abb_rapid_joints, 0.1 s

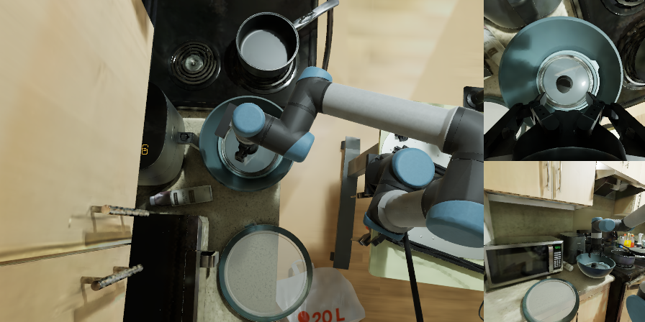R joints -199 -90 116 -115 -93 0, 465 -36 153, -3 -5 -100, -33 -94 6, 85. Camera 459 216 1325, 2 -16 -99, -99 -11 0
MoveAbsJ [-199.3,-89.8,115.7,-114.9,-93.1,0.1], vmax, fine, tool0;
g_MoveTo 85.0;

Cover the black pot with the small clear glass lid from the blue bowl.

MoveAbsJ [-198.7,-87.3,117.1,-118.5,-93.5,-1.5], vmax, fine, tool0;
